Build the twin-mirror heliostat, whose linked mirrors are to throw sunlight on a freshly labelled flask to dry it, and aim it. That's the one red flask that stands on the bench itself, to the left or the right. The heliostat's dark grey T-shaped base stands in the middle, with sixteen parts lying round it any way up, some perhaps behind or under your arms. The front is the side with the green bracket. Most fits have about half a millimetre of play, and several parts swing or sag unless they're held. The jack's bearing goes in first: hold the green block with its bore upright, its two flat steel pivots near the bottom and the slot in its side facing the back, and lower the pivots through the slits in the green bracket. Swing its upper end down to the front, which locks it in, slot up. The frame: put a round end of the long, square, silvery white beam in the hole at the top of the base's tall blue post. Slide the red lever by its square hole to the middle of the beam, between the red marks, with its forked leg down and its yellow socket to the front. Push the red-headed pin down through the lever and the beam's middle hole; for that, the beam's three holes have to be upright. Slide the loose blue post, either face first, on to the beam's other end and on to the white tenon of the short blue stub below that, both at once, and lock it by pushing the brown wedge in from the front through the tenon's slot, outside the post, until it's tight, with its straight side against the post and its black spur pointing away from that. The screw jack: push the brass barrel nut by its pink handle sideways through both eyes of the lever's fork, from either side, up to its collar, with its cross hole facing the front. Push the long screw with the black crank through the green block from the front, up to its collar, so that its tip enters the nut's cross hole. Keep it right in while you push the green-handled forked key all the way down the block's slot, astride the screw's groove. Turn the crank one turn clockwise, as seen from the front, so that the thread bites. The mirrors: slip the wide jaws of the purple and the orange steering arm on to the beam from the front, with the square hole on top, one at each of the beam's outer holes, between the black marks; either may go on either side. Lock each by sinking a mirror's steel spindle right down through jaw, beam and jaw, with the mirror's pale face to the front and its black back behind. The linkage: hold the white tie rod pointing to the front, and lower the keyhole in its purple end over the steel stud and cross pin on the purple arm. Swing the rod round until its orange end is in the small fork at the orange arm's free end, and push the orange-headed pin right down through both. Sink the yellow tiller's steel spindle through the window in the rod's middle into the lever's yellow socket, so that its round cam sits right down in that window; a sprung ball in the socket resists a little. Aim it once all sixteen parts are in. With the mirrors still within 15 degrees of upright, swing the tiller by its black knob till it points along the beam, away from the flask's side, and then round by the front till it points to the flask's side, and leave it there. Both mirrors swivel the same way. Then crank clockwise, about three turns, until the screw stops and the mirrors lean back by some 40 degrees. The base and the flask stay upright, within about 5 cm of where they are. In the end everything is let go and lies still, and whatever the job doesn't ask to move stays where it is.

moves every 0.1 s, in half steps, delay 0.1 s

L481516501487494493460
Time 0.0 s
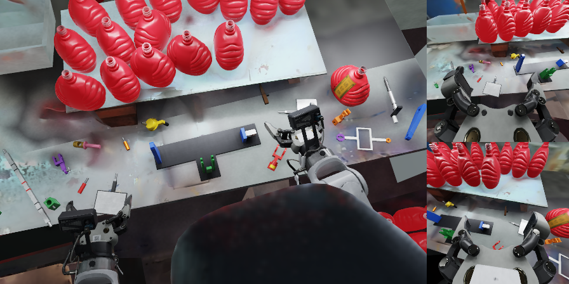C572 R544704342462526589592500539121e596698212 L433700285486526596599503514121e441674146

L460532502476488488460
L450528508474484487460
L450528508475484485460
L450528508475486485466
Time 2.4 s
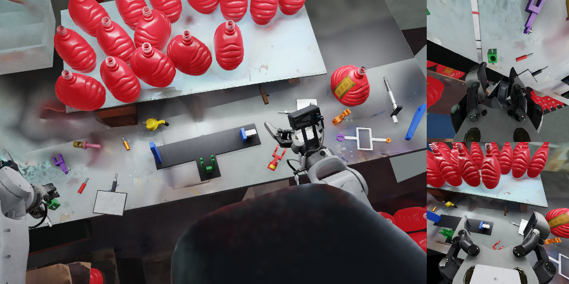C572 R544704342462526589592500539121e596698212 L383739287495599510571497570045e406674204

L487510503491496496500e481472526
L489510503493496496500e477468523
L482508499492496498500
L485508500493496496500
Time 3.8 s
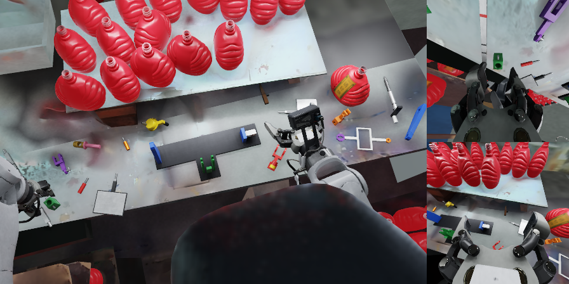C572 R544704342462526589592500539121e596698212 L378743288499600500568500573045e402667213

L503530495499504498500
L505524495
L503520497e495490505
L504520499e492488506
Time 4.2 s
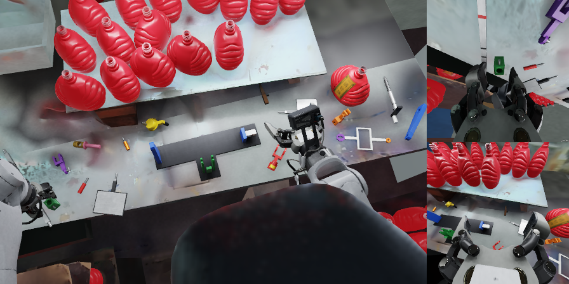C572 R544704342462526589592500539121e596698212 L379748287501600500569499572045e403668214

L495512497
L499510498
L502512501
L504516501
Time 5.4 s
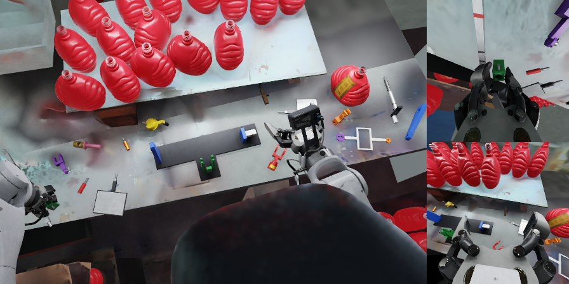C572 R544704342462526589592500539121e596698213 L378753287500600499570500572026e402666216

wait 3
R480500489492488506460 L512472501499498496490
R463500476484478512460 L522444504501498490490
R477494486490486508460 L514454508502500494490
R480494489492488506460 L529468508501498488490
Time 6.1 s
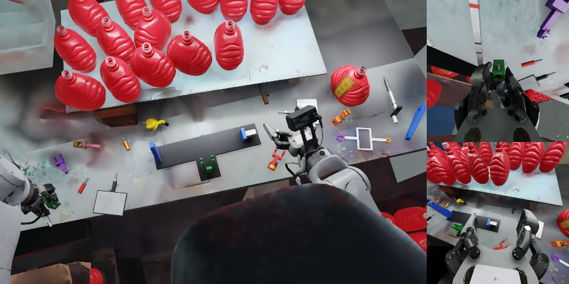C572 R540705339453530583588508547084e597698213 L381747287505600499569498573026e400664215

R472496482487482511468 L556472507498496477490e491484504
R473494485487482509483 L558470509498494477490e490480506
R473494485489482510500 L554470508497494479490
R468494481487480511500 L562470508498494475490
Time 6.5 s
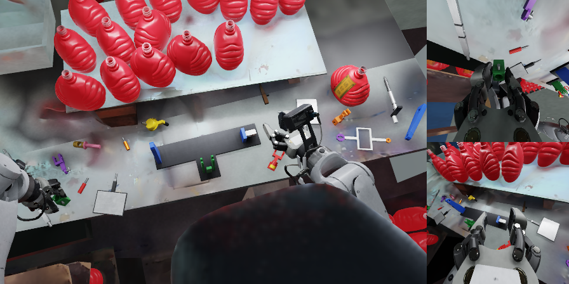C572 R534705335441534573580519556047e598698216 L392741289519598498565489575026e399662215

R473498485487482509500 L558474509500496475490
R473496485489482510500 L561472510500496475490e494486507
R472498482487482509500 L566472509496494474490e492484506
R473500485487484509500 L554474506497496479490
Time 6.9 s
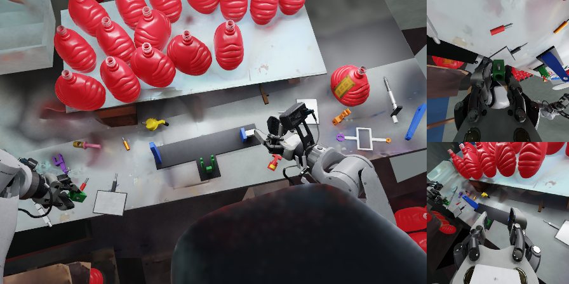C572 R527704331429535561570531564047e599698220 L405735290538593499558477578026e399661216

R471498484487482509500 L556472507498496477490
R468500481485480510500 L564470509499494473490
R469498484487482509500 L561474510498496475490
R470498482489482510500 L562474508498496477490e497490503
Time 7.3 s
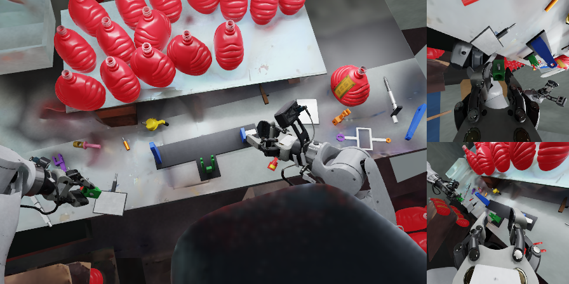C572 R521704326419535547558543569047e600698225 L417729292554584499550469580026e399661217

R466498479487480511500 L564472509498494475490e497492503
R472500482487482509500 L555474504498496477490
R469498484487482509500 L557476505498496477490
R466500481487480511500 L566472507496494474490
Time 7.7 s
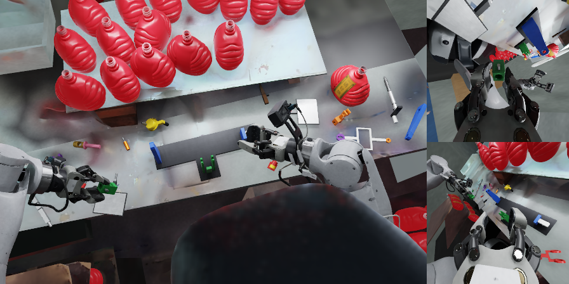C572 R515704322411532532545554571047e599699230 L429723294568574501541462583026e399660217

R470500482487480509500 L562474508498494475490e502502501
R472500482487482509500 L562472508498496475490e500498500
R468498481487480511500 L561474504498496477490
R468500481487482509500 L559474505500496477490
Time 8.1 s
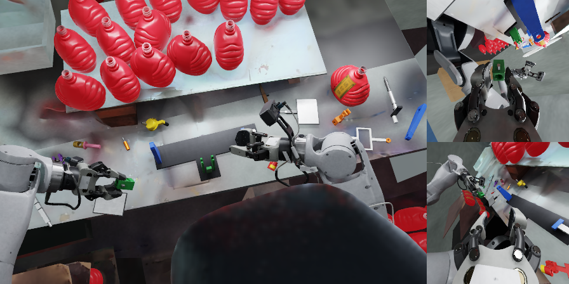C572 R508704318405528516531564571047e598699235 L442717296580560503530457585026e400662217

R467498483487482509500 L561474506498496475490
R464496478486480513500 L566470509497494472490e506510502
R467498483487482511500 L562472508498494475490e504504501
R468498481485482510500 L559476503497496479490
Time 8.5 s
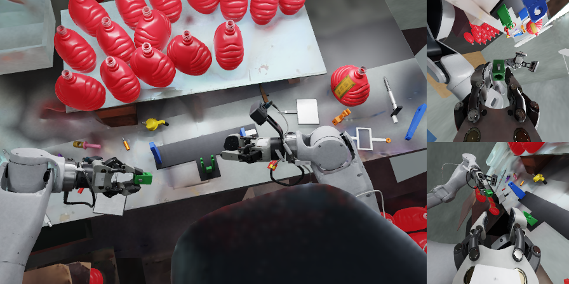C572 R502703313402521501516573567047e595699241 L454711298590544506517453587026e402665217

R466496481485480510500 L563472506498496475490
R468498481487482509500e498490539 L563474504498496475490
R469498484489482510500e504488540 L557476505498496477490
R475504483490484508500 L552476506499496479490e506508500
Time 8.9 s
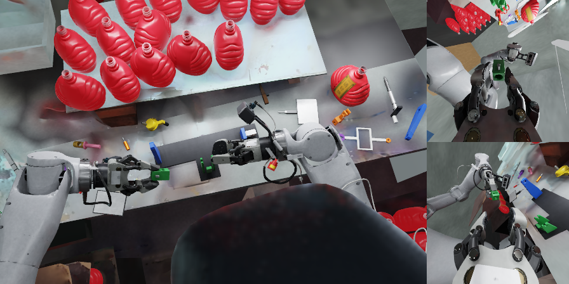C572 R495702309402512486502580560047e592698247 L466706299595529509506453588026e404669217

R478502488490486506500 L544478505499496481490e501502502
R480498489492488506500 L533486500499498487490
R485496494495492505500e510488525 L525490500501498490490
R484498492495492505500e513486528 L516494500
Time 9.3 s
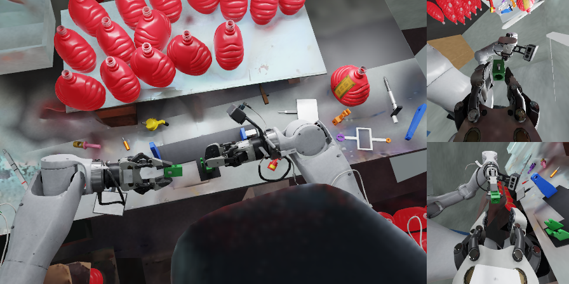C572 R491702306403506477492584554047e590697252 L474702300598517511498453588026e405670217

R489504489495490503500 L506498502
R486502490495490505500 Le488482507
R486500492495492505500 Le486478507
R486498492495492505500e502488523 L497504497
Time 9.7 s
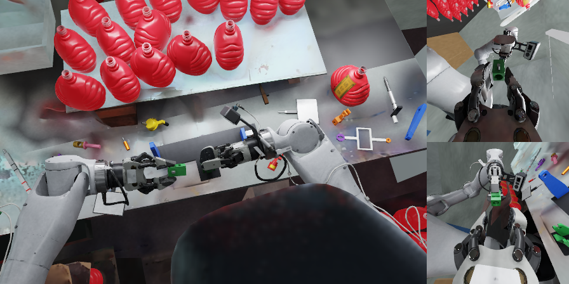C572 R489703304405502470487585550047e591696256 L476701300598515512497453588026e405670217

R486498492495492505500e507486527
R491504494496492501500
R495502497
Le492488506
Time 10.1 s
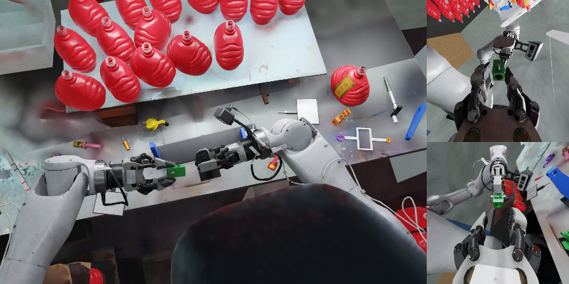C572 R487702303406499466482587546047e590694260 L475702300598516511497453588026e404669217

Le493488504
hold
hold
hold
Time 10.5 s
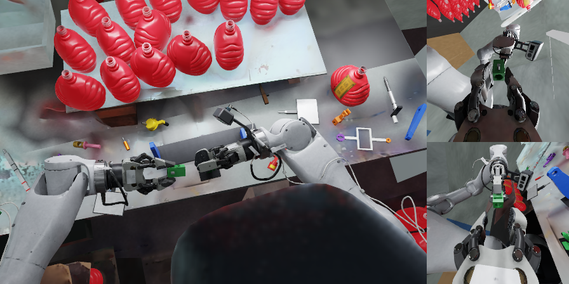C572 R486702303406499465482587546047e590694260 L475702300598516511497453588026e404668218

hold
R486498496
R475498493499500504500
R473496493
R479498494e499494510
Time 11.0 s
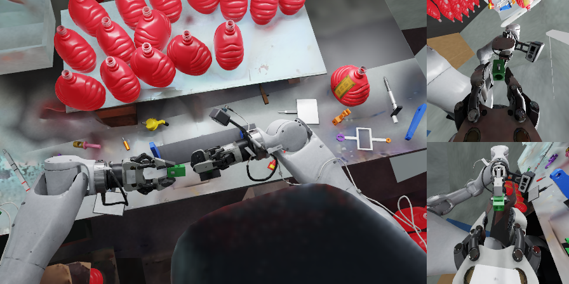C572 R483702302406497465480587546047e588694260 L475702300598516512497453588026e404667218

R483498495e503492513
R487502494
R492502498
R492500498
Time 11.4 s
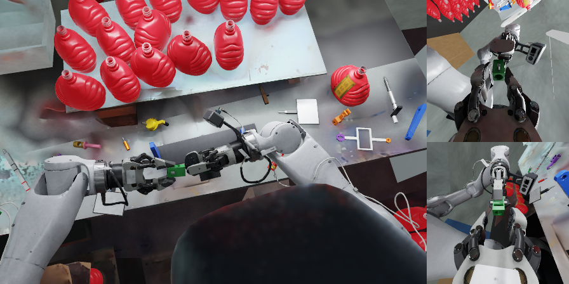C572 R480702301406496465480587546047e588694262 L475702300598516512497453588026e404667218

R488500497
R485500496
R488500497
R496500499500500500460
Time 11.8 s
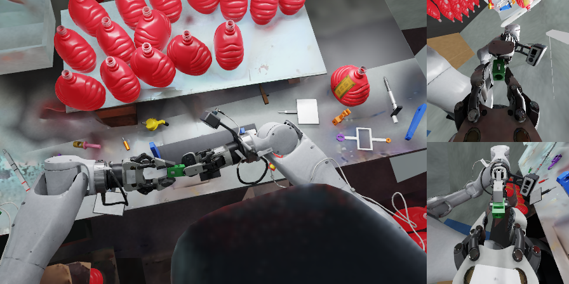C572 R478701300406496465480587546047e587694262 L475702300598516512497453588026e404667218

R500502500500500500460e506496508
R500500500500500500466e506496508
R500500500500500500474
R500500500500500500474
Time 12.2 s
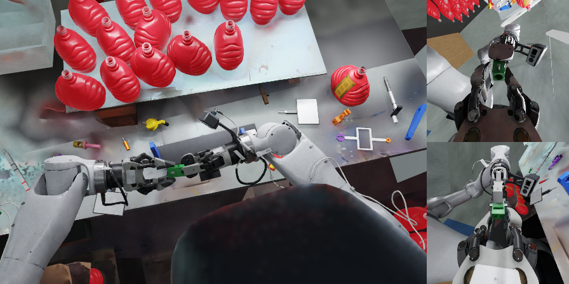C572 R477701300406496465479587546026e587693262 L475702300598515512497453588026e404667218

R500500500500500500474
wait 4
L500500500500500500514
L500500500500500500513
L500500500500500500512
hold
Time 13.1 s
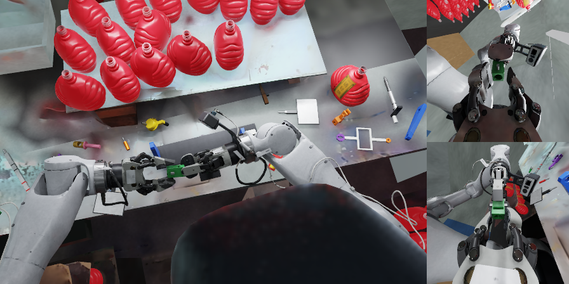C572 R477702300406496465479587546026e587693262 L475702300598516512497453588036e404667218

hold
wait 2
L480496499
L460492496
L440492490
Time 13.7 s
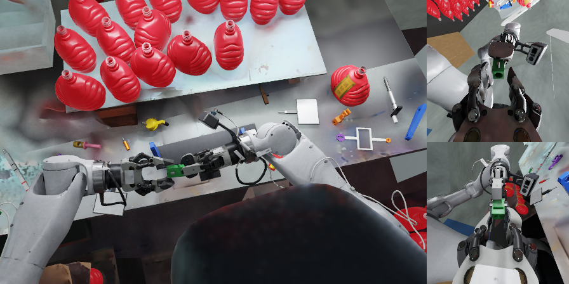C572 R477701300406496465479587546026e587693262 L473701299598515511497453588038e403667217

L438492484
R505494505499502487490 L442492468
R508488510498504475490 L449490451
R508484508502502478490 L462490455e472464464
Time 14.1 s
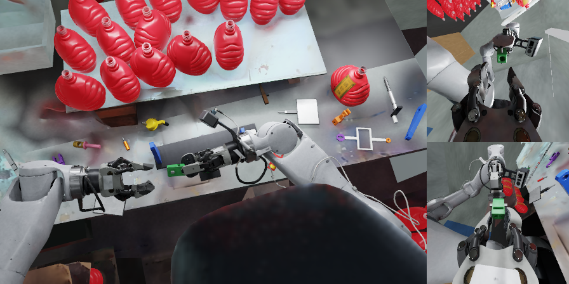C572 R478701301406502466486588544026e589693263 L462699294598515511497453588038e399662213

R509488506502502478490 L465490453e472462464
R509492506499504471490 L463488445
R506492508500504475490 L465490452
R508492508503504474490 L482496475
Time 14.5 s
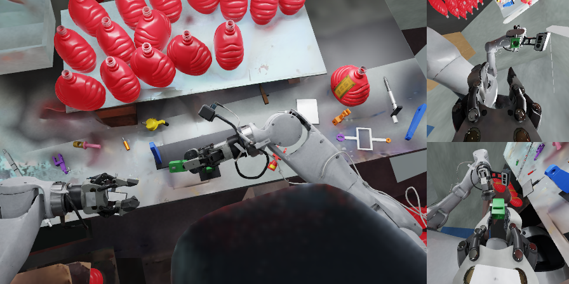C572 R479699303407519469503590544026e593690266 L454696285598516512497453588038e394655205

R511498511500504467490 L496498493
R511496511500504463490
R511502513500504463490
R511504511501504463490
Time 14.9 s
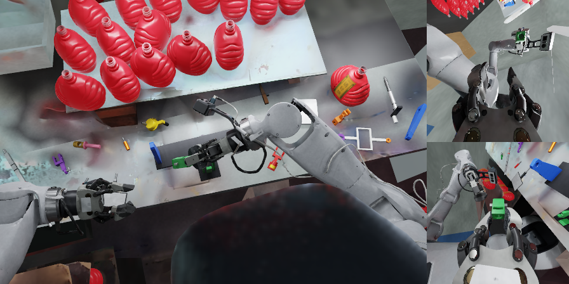C572 R481699305413541472527587542026e595686271 L453696283598516512497453588038e393654203

R511510513500504463490
R511510513500504463490 Le497488505
R511512513500504463490 Le496488507
R509512513500504463490e487450548
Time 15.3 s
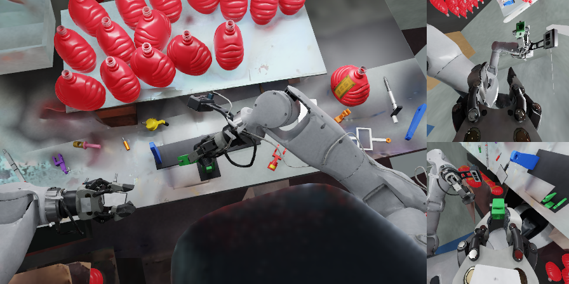C572 R484702308426563474551576539026e593679279 L453696283598515512497453588038e392653204

R509512513500504463490e484444552
R512514518500506461490
R512514518500506461490
R507512512500504463490
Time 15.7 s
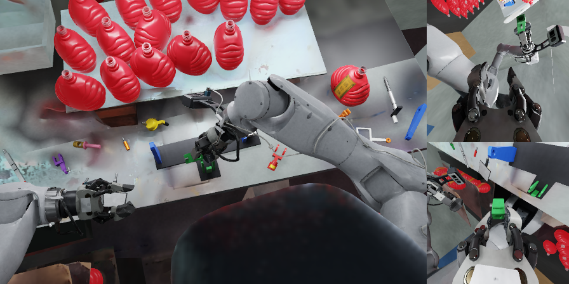C572 R487705310445580476572560535026e589669288 L453696283598516512497453588038e392652204

R509512513500504463490e464432542
R509512515500504463490e460426541
R513512520500506461490
R510512517500506461490
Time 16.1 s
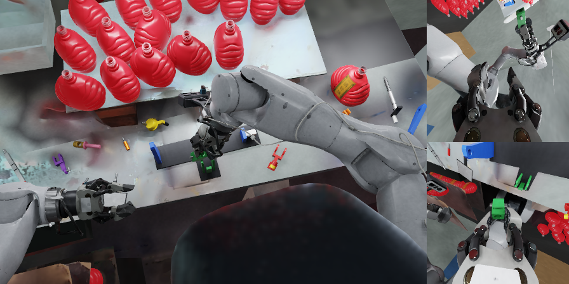C572 R490708313468592476587539531026e581657295 L453696283598516512497453588038e392652204

R509514515500504461490
R509518515500504463490e429426517 Le497490505
R510524517500506461490 Le497490505
R510536517502504469490
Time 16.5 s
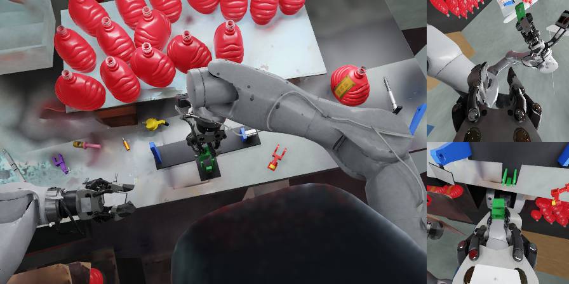C572 R492712315492596474595515527026e569646299 L453696283598515512497453588038e392651204

R502542509501502482490
R502542501499502489490
R503536497498500491490e470494494
R501524498e478484496
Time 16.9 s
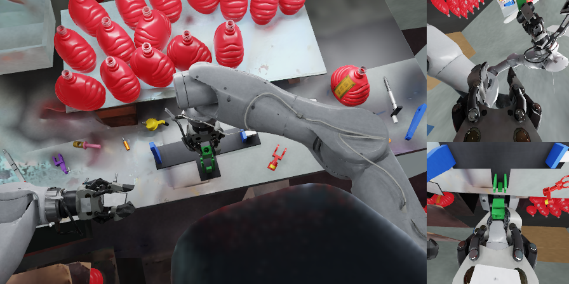C572 R493719317504597474597503525026e560643298 L453696283598516512497453588038e392651204

R503516505503500495490
R501514504
R501518498
R501520496
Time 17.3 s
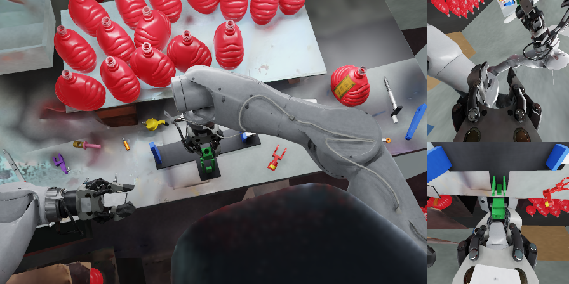C572 R493723318506597475597501525026e557642298 L453696283598516512497453588038e392651205

R501520496e486488498
R501518498e484484498
R504510507
R501504502
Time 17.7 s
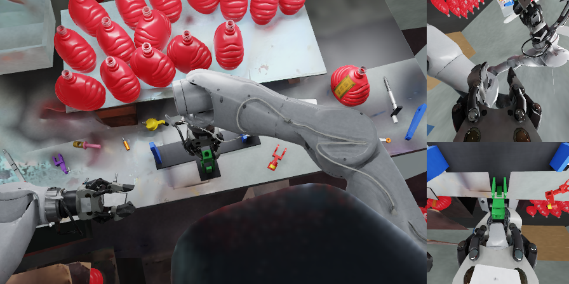C572 R493726317506597475597501525026e556641297 L453696283598516512497453588038e392651205

hold
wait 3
R500508500
R498514499
R499514498
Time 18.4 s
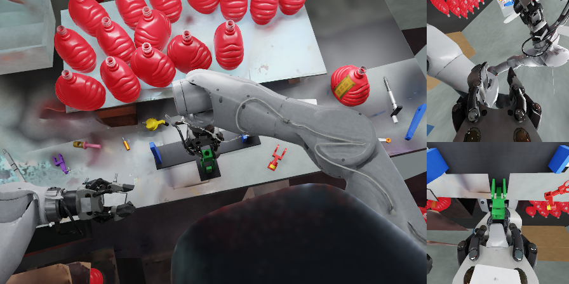C572 R493727318506597475597501525026e555641297 L453696283598516512497453588038e392651205

R499514498
R500516500e485492496
R501514498e485488496
R505512505
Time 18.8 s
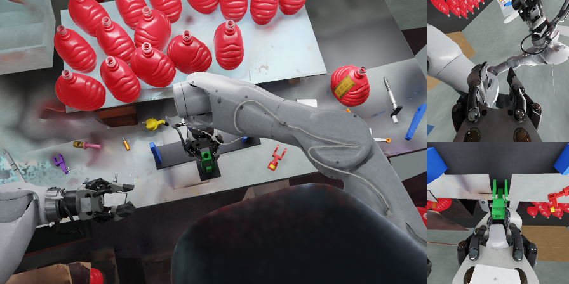C572 R493730317505596474597501525026e554641297 L453696283598516512497453588038e392651205

R500514500
R500512500
R501514498
R500516500e485500494
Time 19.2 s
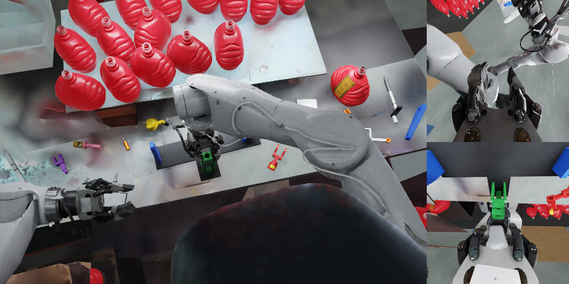C572 R493732317506597475597501525026e552641296 L453696283598516512497453588038e392651205

R501514498e485496496
R502510501
R500512500499500498490
R501514498
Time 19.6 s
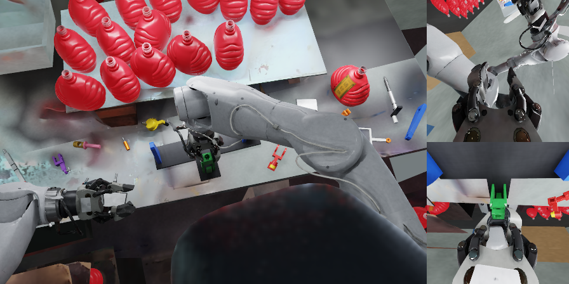C572 R493734317506597475597501525026e551641296 L453696283598516512497453588038e392651205

R501508498
R500502500
R500500500
hold
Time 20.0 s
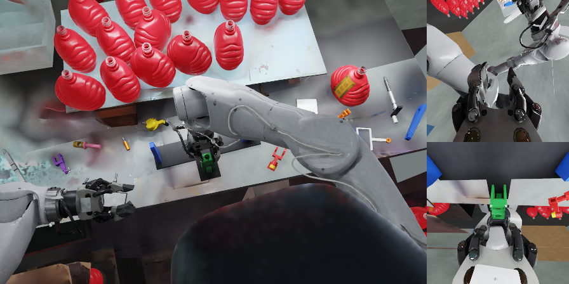C572 R493735317506596474597500525026e550642295 L453696283598516512497453588038e392651205

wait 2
R501500498510500503490
R501500496519500507490
R502500494523500508490
R502500492523500508490
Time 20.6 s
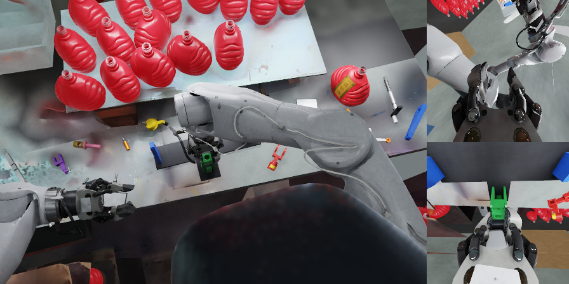C572 R493735317504599483597500524026e555640297 L453696283598516512497453588038e392651205

R502500492523498508490
R502500492522498510490
R502500492523500508490e527476507
R502502492523500508490e511458507
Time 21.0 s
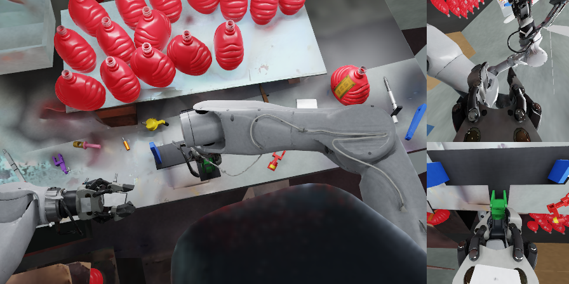C572 R493735317499600501597501524026e564640299 L453696283598516512497453588038e392651205

R504502493523496506490
R502502492523496506490
R502502492523498506490e502480501
R502502492523498506490e500484500
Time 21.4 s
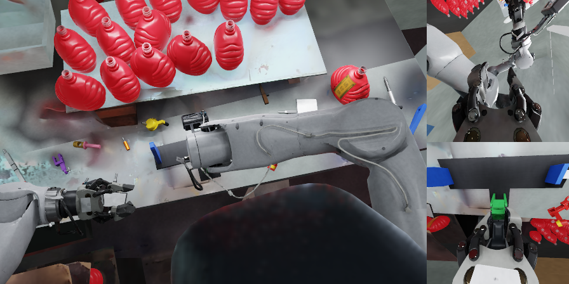C572 R493735316494598518597502524026e567635300 L453696283598516512497453588038e392651205

R502504492524498504490
R502504492523500506490
R502504492523500506490
R502506492523500506490e500510500
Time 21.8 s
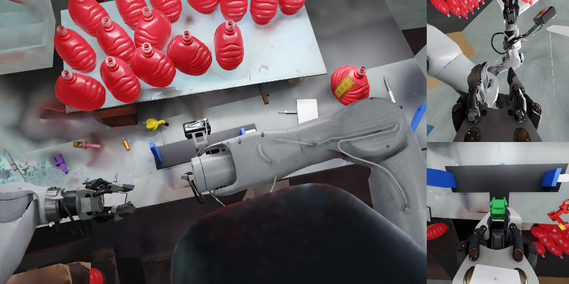C572 R494736315489593535597501525026e567635300 L453696283598516512497453588038e392651205

R502506492523498506490
R502506492523498506490
R502506492521500506490
R502506492521500506490e480506497
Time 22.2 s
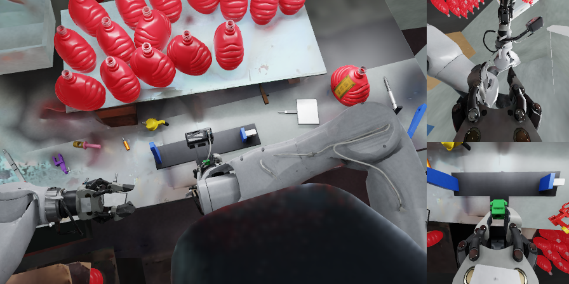C572 R494736314485585551597501526026e567639300 L453696283598516512497453588038e392651205

R502508492521500508490e470498496
R502508494524498504490
R502508494524500504490
R502508494523500506490
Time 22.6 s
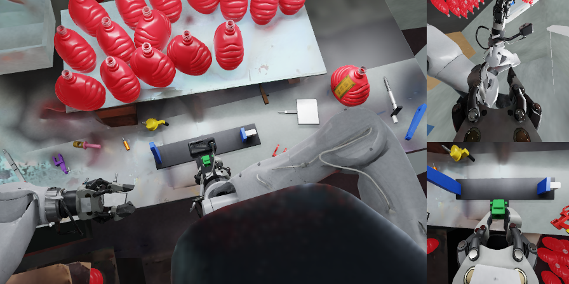C572 R494737314481574565597502526026e563642299 L453696283598516512497453588038e392651205

R502508494523500506490e459508489
R502508494523500506490e450502487
R501506496515498500490
R501506496
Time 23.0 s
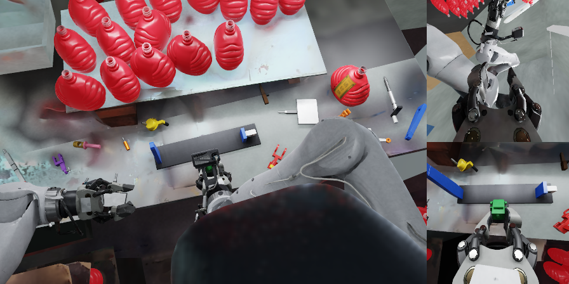C572 R494737313478561576597502526026e557645297 L453696283598516512497453588038e392651205

R501504498
R501504498
R501504498
R501504498
R501504498
R501504498
R501504498498500499514
R501504498498500499514
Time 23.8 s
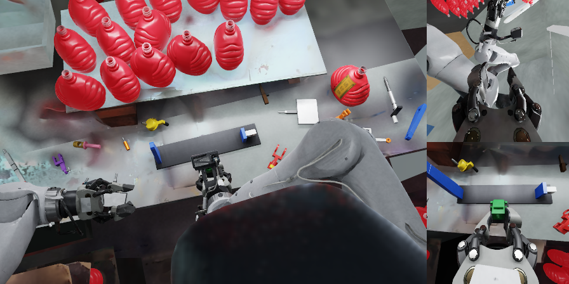C572 R494738313479561577597501526026e556645297 L453696283598516512497453588038e392651205

R501502498498500499512
hold
hold
hold
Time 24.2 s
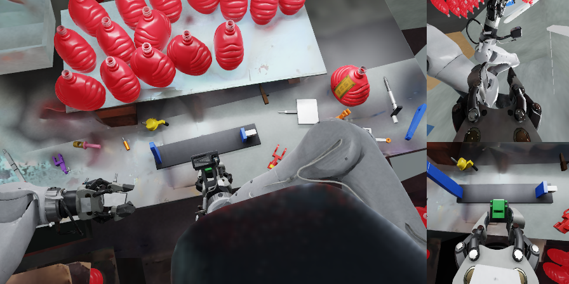C572 R494738313479561576597501526039e556645297 L453696283598516512497453588038e392651205

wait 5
R507484481 L475516502502504515492
R513468460 L448534503505506528492
R508476469e480470499 L459520506503502519495
R530482489e491456504 L464518503504502518500
R555476504 L456528501504504524500
